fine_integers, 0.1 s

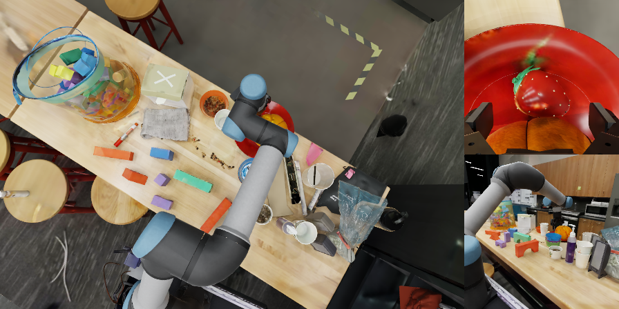R 786 48 73, 2 -11 -99, 91 -42 6, 77. Camera 497 30 1078, 11 4 -99, 38 -92 0
78612,4820,7256,25580,16363,-688,7666

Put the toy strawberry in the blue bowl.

79045,4415,2896,25969,15846,-2308,7676
